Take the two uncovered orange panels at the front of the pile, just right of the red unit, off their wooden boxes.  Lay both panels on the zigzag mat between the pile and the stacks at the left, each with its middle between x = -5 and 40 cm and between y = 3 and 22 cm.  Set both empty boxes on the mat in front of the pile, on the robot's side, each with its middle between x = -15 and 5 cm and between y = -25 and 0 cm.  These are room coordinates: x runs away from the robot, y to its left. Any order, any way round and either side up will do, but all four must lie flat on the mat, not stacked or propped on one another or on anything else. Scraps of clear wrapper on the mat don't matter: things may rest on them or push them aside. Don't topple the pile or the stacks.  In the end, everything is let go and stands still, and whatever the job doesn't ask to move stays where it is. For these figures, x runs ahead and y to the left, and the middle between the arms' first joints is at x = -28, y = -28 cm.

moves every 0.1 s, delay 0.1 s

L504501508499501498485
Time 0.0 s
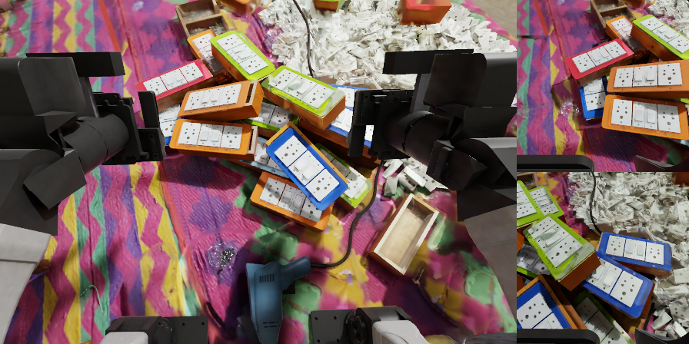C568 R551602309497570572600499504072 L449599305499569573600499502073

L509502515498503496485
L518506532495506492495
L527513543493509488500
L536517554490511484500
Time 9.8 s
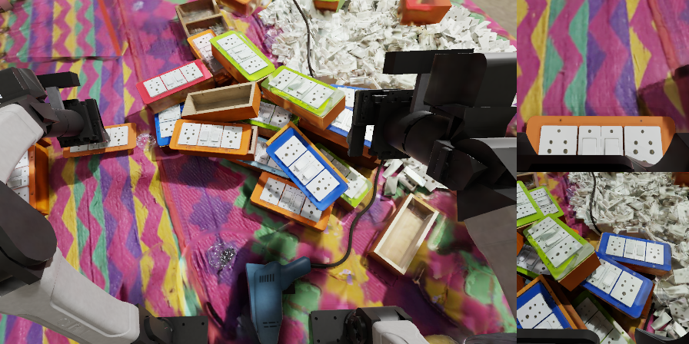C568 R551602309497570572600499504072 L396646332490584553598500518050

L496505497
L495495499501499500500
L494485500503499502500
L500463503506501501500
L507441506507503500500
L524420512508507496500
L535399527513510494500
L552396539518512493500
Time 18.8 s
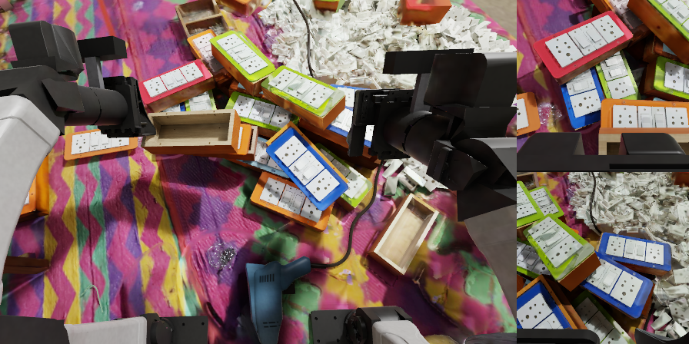C568 R551602309497569572600499504072 L444614316520581555598481492006

L466504424498499510494
L466509425497499510494
L467512426497500511494
L471530433497500510494
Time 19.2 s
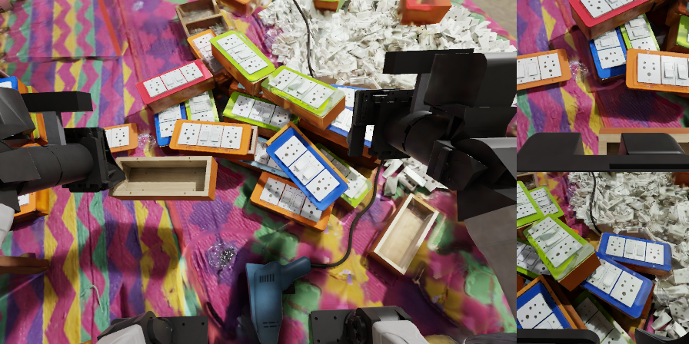C568 R551602309497569572600499504072 L433615291510584553599490497006

L476545442497501509494
L485560461497503505494
L492565477498504503494
L498555488499504501494
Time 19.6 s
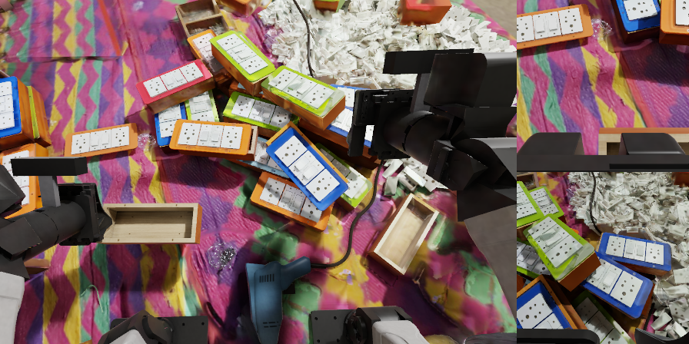C568 R551602309497569572600499504072 L425629274501585552600499500006

L502544491498503499494
L502529495
L503523496
L503519496499500497494
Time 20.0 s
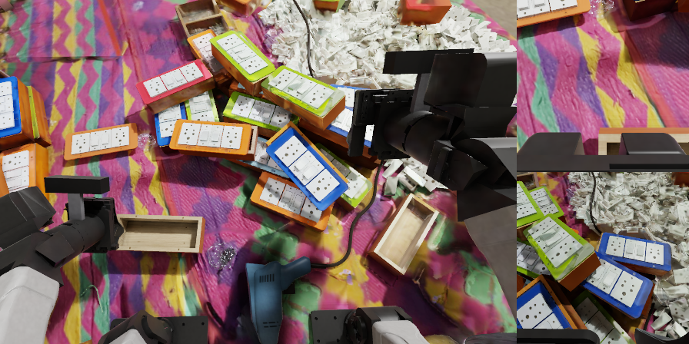C568 R551602309497569572600499504072 L425642273500586552600502497006

L503517496499500497494
L503513495499500497494
L503509495499500497494
L503506496
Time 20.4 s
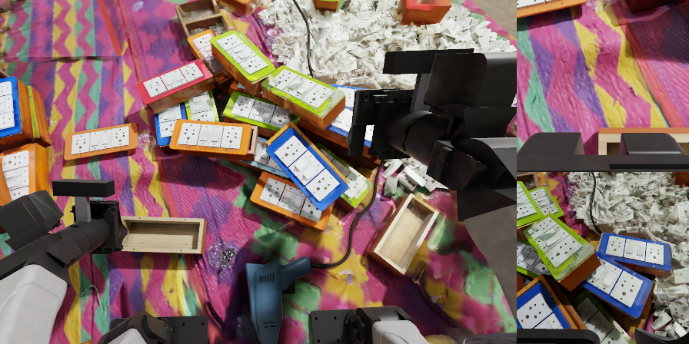C568 R551602309497569572600499504072 L425646273500586551600502497006

L502505497
L502505497
L503504497
L502503499
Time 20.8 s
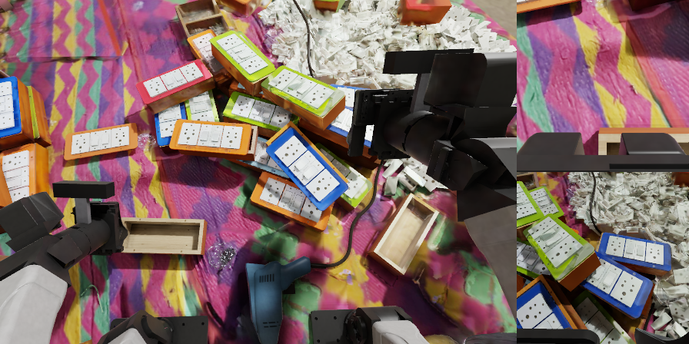C568 R551602309497569572600499504072 L425647272501586551600500498006

hold
hold
hold
L500500500500500500540
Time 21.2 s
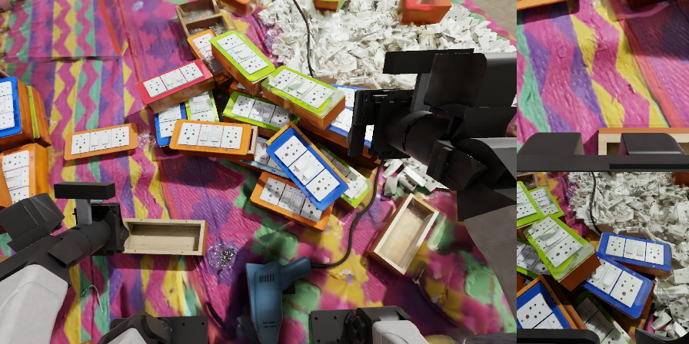C568 R551602309497569572600499504072 L425647272502586551600499497006

L500500500500500500540
L500500499500500500540
L499500499499500500524
L499500499499500501506
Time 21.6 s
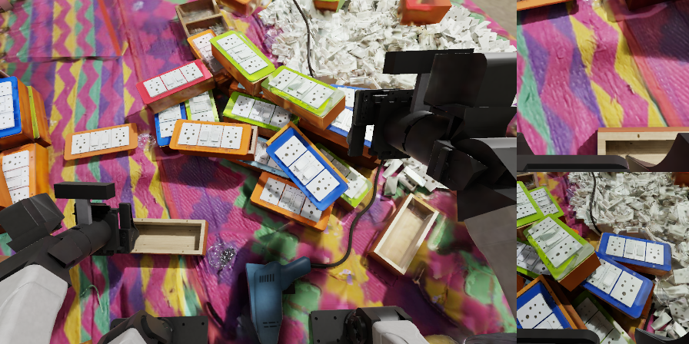C568 R551602309497569572600499504072 L426647272503586551600499497053

hold
hold
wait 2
L498492501503500503500
L497485503506500505500
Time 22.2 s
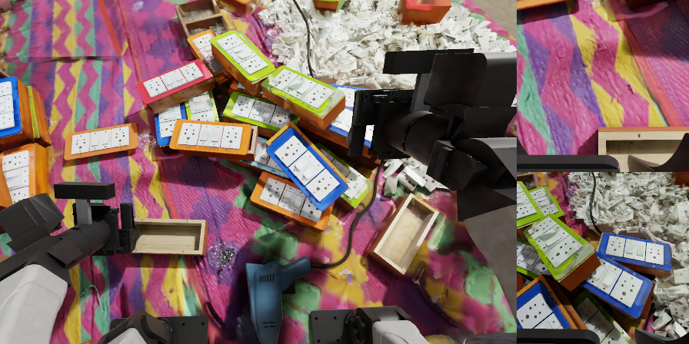C568 R551602309497569572600499504072 L425647272502586551600499497058

L495471506512500509500
L494462508516500511500
L502449514514500510500
L510441520510501507500
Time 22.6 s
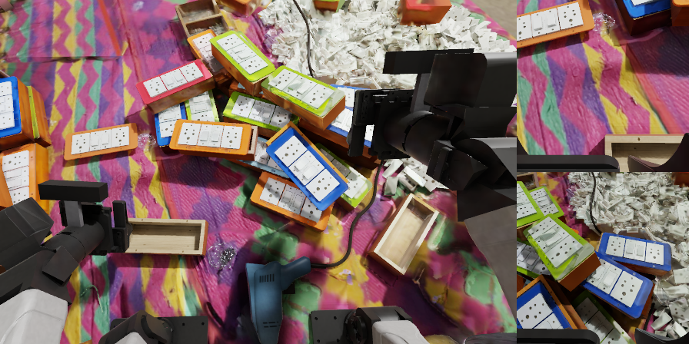C568 R551602309497569572600499504072 L424638274495578562600509497058

L523435534503501502500
L531431546500500499500
L542447553496498495500
L548463555494496494500
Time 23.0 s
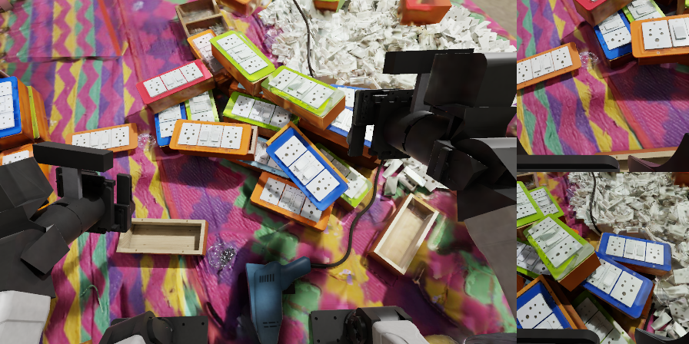C568 R551602309497569572600499504072 L434620284499578563599511488058

L552480556493495493500
L554488558494494493500
L555492559495495493500
L558493560495495492500
